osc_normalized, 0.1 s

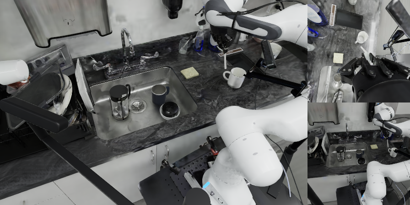R 429 -297 407, -14 -32 -94, -99 1 14, 25. Camera -153 403 997, 57 -32 -75, -49 -87 0

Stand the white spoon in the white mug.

[-0.037, -0.094, -0.012, 0.004, -0.004, 0.005, 1.00]
